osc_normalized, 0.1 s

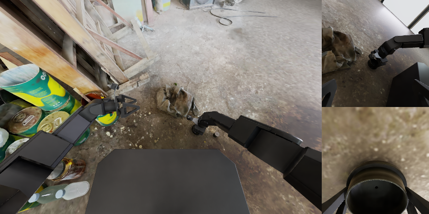R 476 -242 28, -1 0 -100, 87 -50 -1, 71. L 500 151 326, 24 -94 -24, -76 -34 56, 99. Base. Camera 217 26 785, 50 0 -86, 0 -100 0

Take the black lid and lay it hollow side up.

[0.000, 0.000, 0.000, 0.000, 0.000, 0.000, 0.37, -0.007, 0.018, -0.010, 0.009, 0.005, 0.004, -1.00, 0.000, 0.000, 0.000]
